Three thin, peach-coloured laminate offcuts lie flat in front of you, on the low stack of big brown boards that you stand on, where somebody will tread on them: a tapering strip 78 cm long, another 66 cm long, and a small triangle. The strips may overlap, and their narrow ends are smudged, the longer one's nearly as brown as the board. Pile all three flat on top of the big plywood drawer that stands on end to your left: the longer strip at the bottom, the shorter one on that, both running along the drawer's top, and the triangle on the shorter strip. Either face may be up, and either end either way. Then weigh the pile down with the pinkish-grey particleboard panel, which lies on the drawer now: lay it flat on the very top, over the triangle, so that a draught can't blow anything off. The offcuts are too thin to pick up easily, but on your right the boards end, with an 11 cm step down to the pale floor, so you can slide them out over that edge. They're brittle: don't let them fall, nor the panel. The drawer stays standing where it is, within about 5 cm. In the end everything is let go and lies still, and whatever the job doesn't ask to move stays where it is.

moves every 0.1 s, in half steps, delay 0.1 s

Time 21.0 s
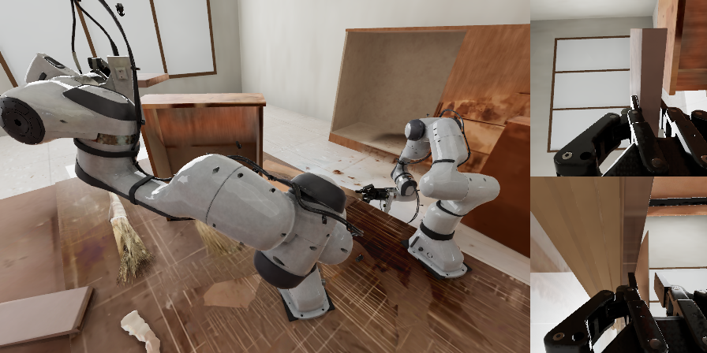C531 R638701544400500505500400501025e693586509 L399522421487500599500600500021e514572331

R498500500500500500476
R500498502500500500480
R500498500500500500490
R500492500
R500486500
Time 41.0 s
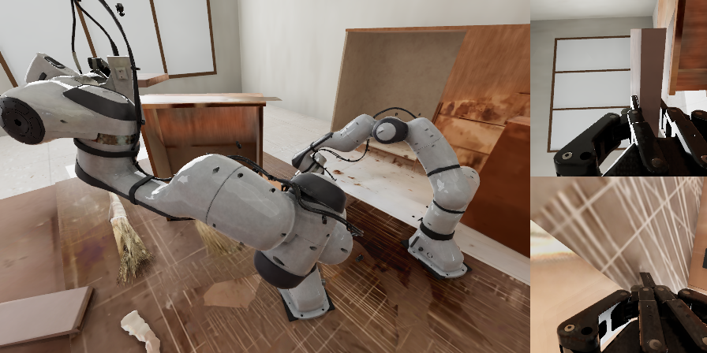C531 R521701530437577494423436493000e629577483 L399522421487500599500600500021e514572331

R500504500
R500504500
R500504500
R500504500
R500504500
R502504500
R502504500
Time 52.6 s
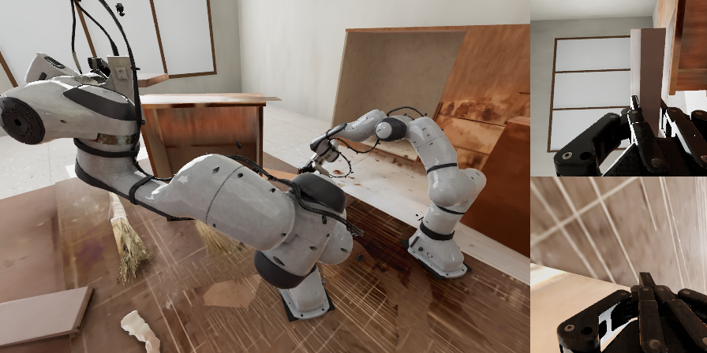C531 R551697569438577486424437484000e643580497 L399522421487500599500600500021e514572331

R498494500
hold
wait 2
R512498498498500504500
R524498499
R550496500498500510514
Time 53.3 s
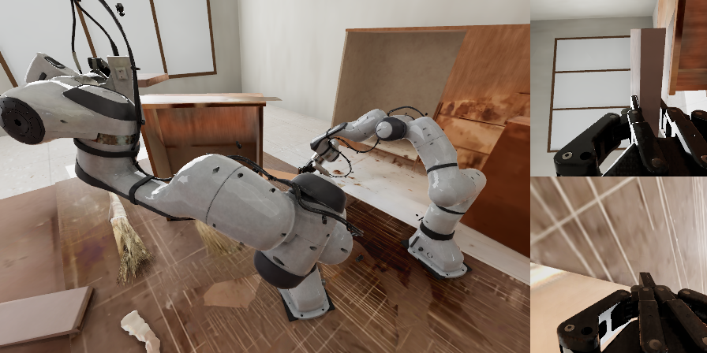C531 R552697569437577486425436484000e644579497 L399522421487500599500600500021e514572331

R564494501497500514505
R550494498500500512500
R548494500500500512500
R550494496498500512506
R572494497497500514506
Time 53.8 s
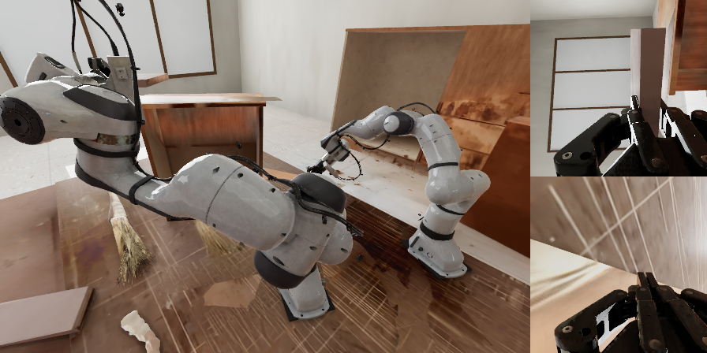C531 R566696569430570485431429486006e654575499 L399522421487500599500600500021e514572331

R550492502498500510500
R538494499500500510505
R542498496500500510505
R572496499497502514500
R554490502498500510500
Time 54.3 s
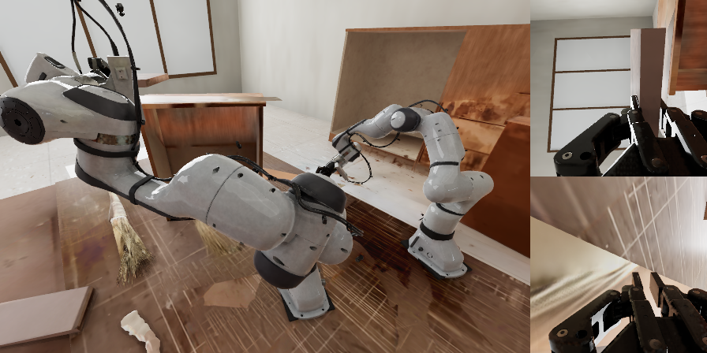C531 R581695569424563484438422488016e663573500 L399522421487500599500600500021e514572331

R540492500500500510505
R542496496500500510505
R570496499497502514500
R554492504498500512500
R542494500500500510505
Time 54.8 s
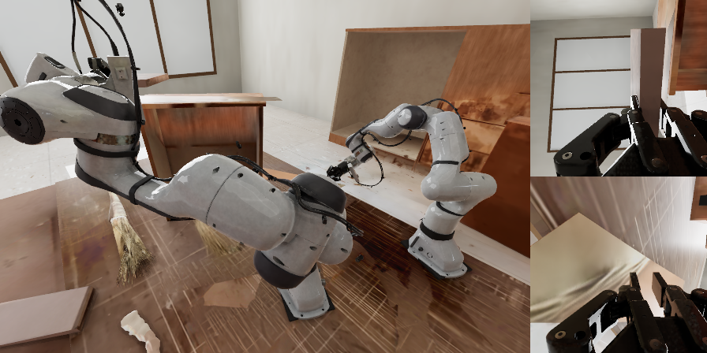C531 R598693570417553484448415491021e674572502 L399522421487500599500600500021e514572331

R542498498500498508505
R570496501497500514500
R554494504498500512500
R544498500500500508506
R542500498500500508506
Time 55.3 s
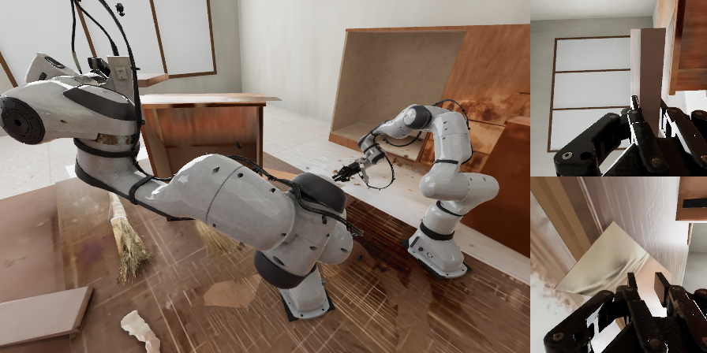C531 R610692570413546484455411493027e682572503 L399522421487500599500600500021e514572331

R568494501497500514500
R556496502498500512500
R546500502500500510505
R542498502500500508505
R568494503498500512500
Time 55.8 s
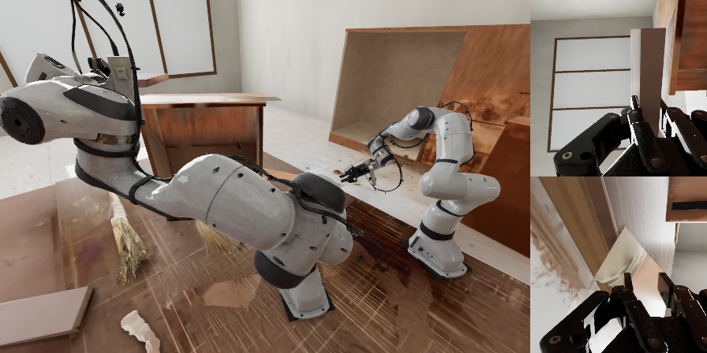C531 R623691570409538484462408494036e689574504 L399522421487500599500600500021e514572331

R554496504500500510500
R544504502500500512500
R542506500497498514500
R554504502497500516500
R542516502497500522506
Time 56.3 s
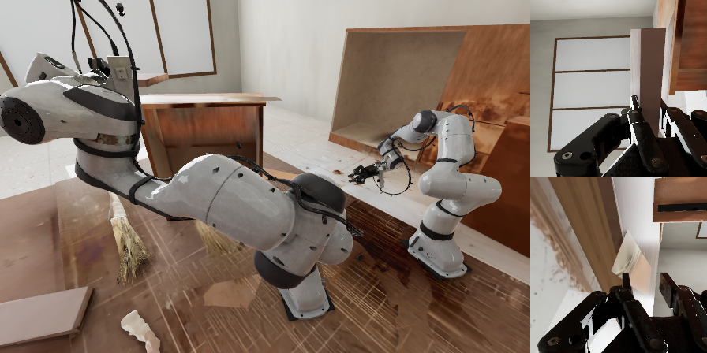C531 R637691570405527484473404497038e697580505 L399522421487500599500600500021e514572331

R512530496497498526506
R496528500497498518500
R496522504499500514500
R490506504500500510500
R484516501500500512500
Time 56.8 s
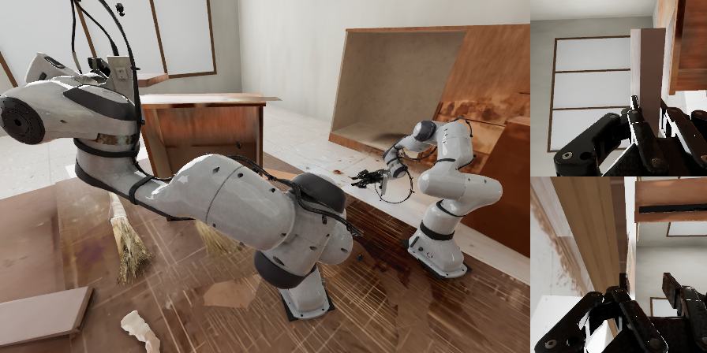C531 R640696569402511483489401499044e704593509 L399522421487500599500600500021e514572331

R490522502500500510500
R496514504500500508500
R498504504500500506500
R494508500500500506500
R492512502500500508500
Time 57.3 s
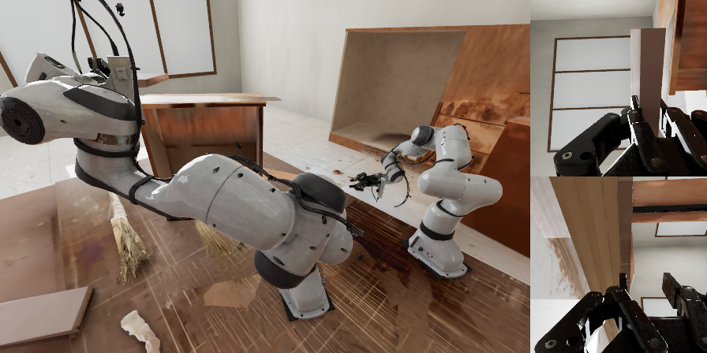C531 R638699569402504483496400500044e705599510 L399522421487500599500600500021e514572331

R492512502500500508500
R496506504
hold
R502496504
hold
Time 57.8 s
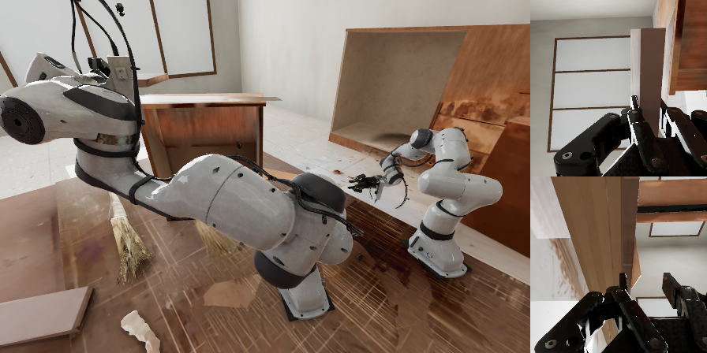C531 R636701569401500483499400501044e705603511 L399522421487500599500600500021e514572331

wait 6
R492500498
R484500495
R466502493500500500494
R454502490500502498494
R450500490500502498487
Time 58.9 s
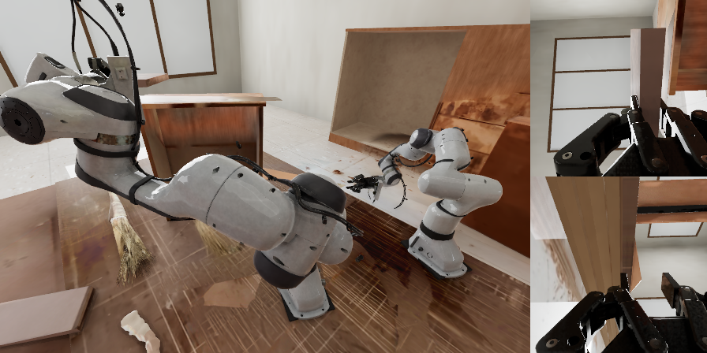C531 R632701568401499483500400501039e705603511 L399522421487500599500600500021e514572331

R456498490500502498491
R474498497500502500490
R486502497
R494500500500500500473
R496500500500500500476
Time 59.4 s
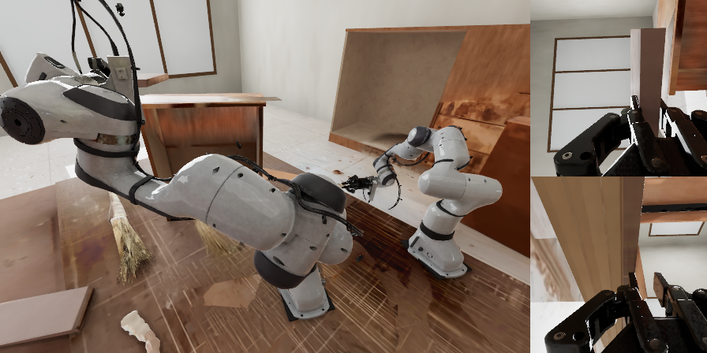C531 R624701566401500484500400501023e702601512 L399522421487500599500600500021e514572331

R498500500500500500479
R500500500500500498488
R500492500
R500484500
R498458498
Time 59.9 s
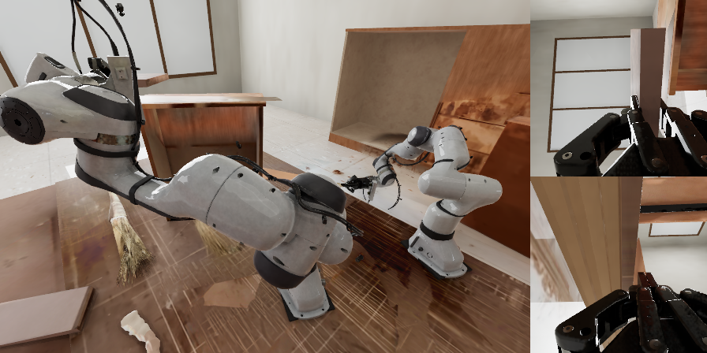C531 R624700566401500483500400501004e701600511 L399522421487500599500600500021e514572331

R496440498
R490414496
R486402495
R480390491500500502497
R476386489
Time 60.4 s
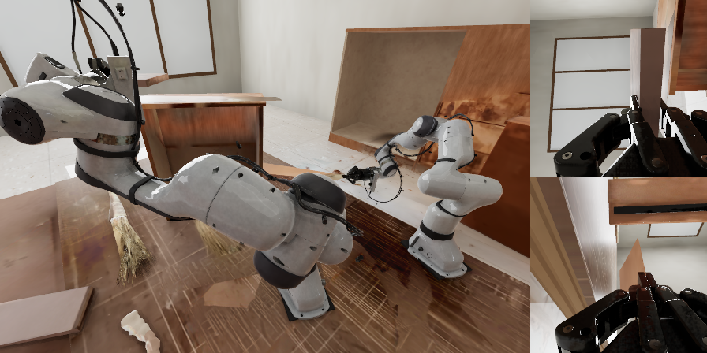C531 R621681566402501483499400501004e700585507 L399522421487500599500600500021e514572331

R474384489500500502497
R472386489502500502497
R474386491
R474386491500498502497
R474386489
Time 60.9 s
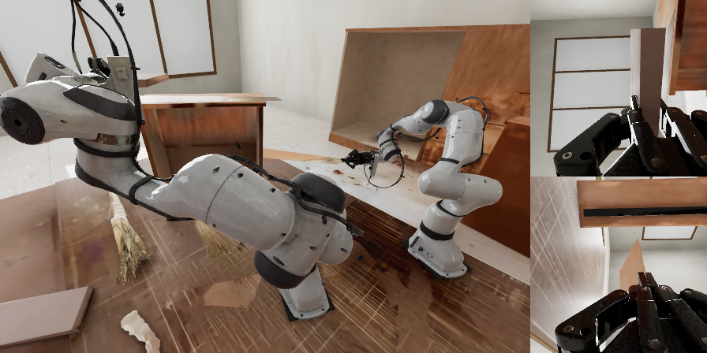C531 R614648564402500481500400500004e695563494 L399522421487500599500600500021e514572331

R474384491
R474386491
R474386489500498502497
R474386489
R474388491
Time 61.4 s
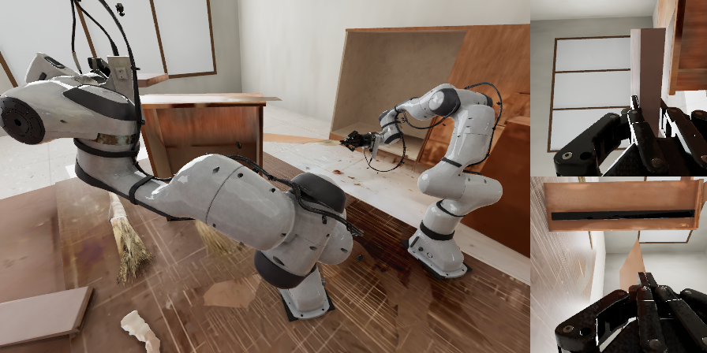C531 R607621562402499479501400499004e690550481 L399522421487500599500600500021e514572331

R474386493500500502497
R474386491
R474386493
R474384493500498504497
R472384491
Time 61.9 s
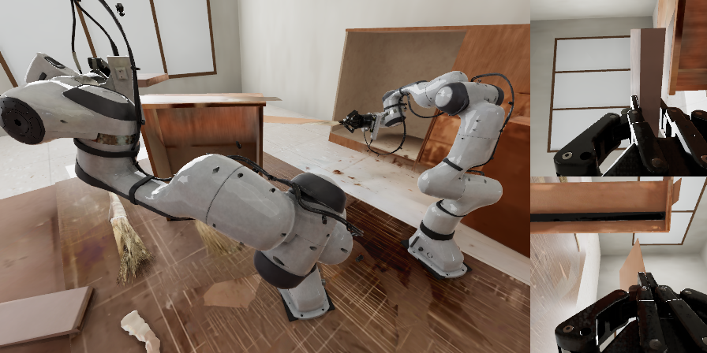C531 R601591560402499478501400499004e684542468 L399522421487500599500600500021e514572331

R472386493
R474386493
R474384491500498502497
R474386493
R474386495
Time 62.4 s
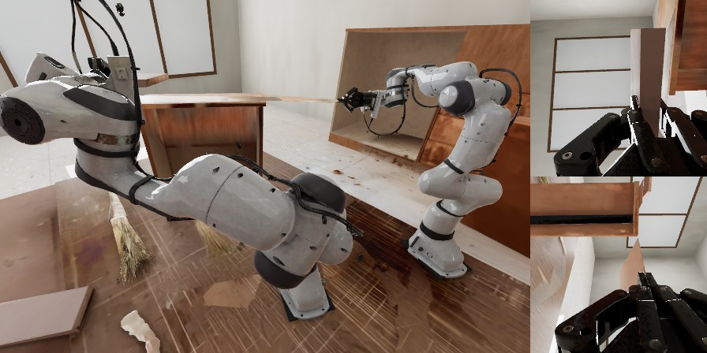C531 R593561558403498477503400499004e680539459 L399522421487500599500600500021e514572331

R476398495500498502497
R478410493
R486440497
R492460500
R494482500
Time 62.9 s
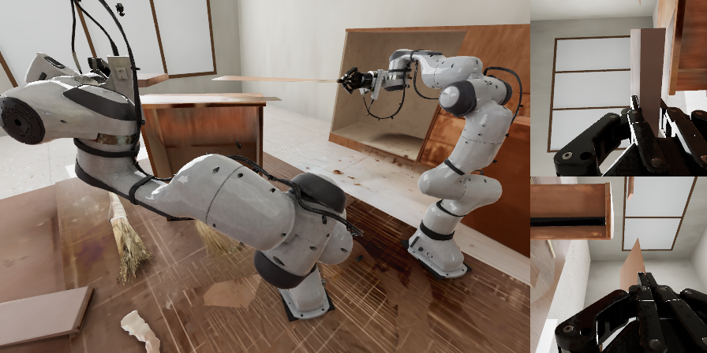C531 R588539557403497475503400499004e679538456 L399522421487500599500600500021e514572331

R496492500
hold
hold
hold
hold
hold
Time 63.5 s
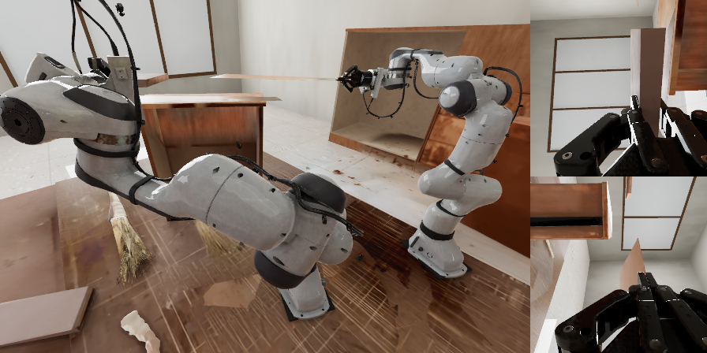C531 R588538557403497476503400499004e678538456 L399522421487500599500600500021e514572331

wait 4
R490500494502498500497
R481500485
R459500472500494500497
R445502464498492500497
R455502470500494500497
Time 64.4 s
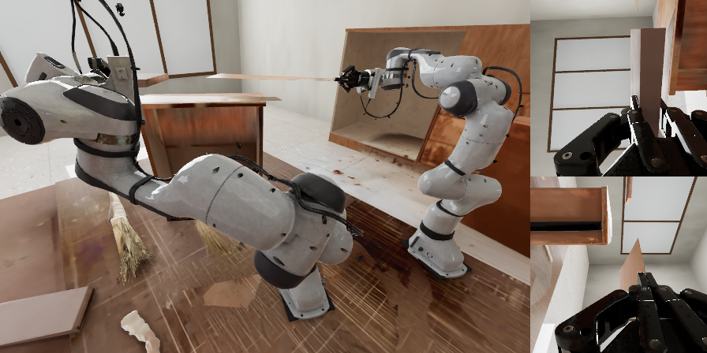C531 R582538553404497472504400499004e677538456 L399522421487500599500600500021e514572331

R459502474500496500497
R455498468500494500497
R440500458500490500497
R459500474
R467500479500496500497
